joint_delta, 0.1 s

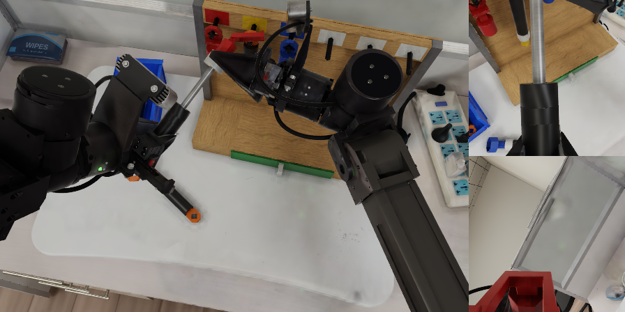R joints 29 116 120 3 -48 67, 438 81 386, 22 97 6, 43 -4 -90, 26. L joints -22 85 115 -70 7 5, 343 141 340, 62 -41 -67, -52 -85 4, 24. Camera 120 1 817, 40 8 -91, 19 -98 0

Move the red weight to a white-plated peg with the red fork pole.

R489504456628473541474 L543508505500604497476
